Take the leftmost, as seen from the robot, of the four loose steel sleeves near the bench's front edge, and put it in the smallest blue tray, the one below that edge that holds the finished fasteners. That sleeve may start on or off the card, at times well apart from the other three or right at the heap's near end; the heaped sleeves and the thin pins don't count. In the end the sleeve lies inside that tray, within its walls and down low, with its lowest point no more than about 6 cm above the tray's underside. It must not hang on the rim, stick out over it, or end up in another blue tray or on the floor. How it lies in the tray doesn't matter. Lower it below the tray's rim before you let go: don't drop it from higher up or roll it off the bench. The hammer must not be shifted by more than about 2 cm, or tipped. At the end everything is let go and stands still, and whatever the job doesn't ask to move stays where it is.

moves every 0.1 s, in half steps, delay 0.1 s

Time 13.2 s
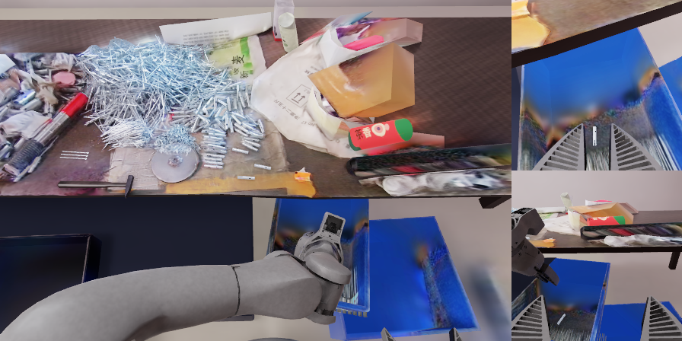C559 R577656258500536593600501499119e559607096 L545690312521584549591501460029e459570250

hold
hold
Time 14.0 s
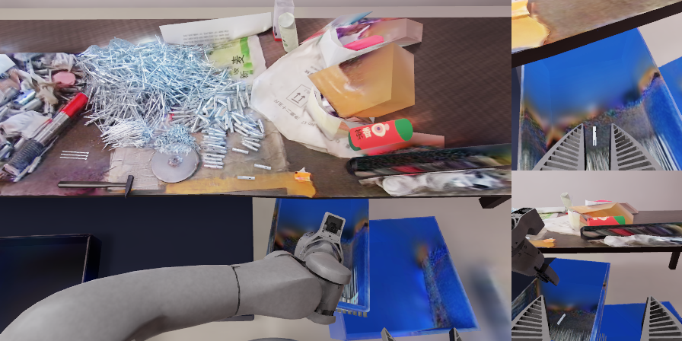C559 R577656258500536593600501499119e559607096 L545690312521584549591501460029e459570250

done
